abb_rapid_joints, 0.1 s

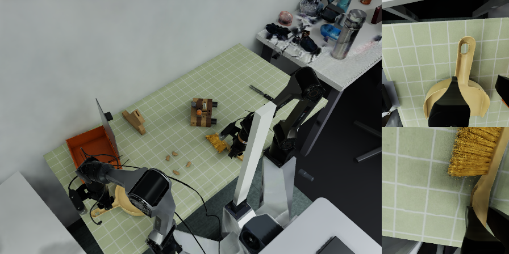R joints 58 79 -17 -18 27 64, 115 -172 18, 16 3 -99, 15 -99 0, 22. L joints 18 84 -51 -1 58 -67, 239 382 108, 4 2 -100, 100 -6 4, 57. Camera -321 443 1147, 47 -39 -79, -64 -77 0
T_ROB_R: MoveAbsJ [57.7,78.5,-17.5,-17.9,27.1,64.2], vmax, fine, tool0;
T_ROB_R: g_MoveTo 21.6;
T_ROB_L: MoveAbsJ [17.7,84.3,-50.9,-0.6,57.9,-67.2], vmax, fine, tool0;
T_ROB_L: g_MoveTo 56.9;

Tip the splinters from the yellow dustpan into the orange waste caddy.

T_ROB_R: g_MoveTo 11.4;
T_ROB_L: MoveAbsJ [17.7,84.6,-50.0,-1.1,58.8,-66.9], vmax, fine, tool0;
T_ROB_L: g_MoveTo 57.4;
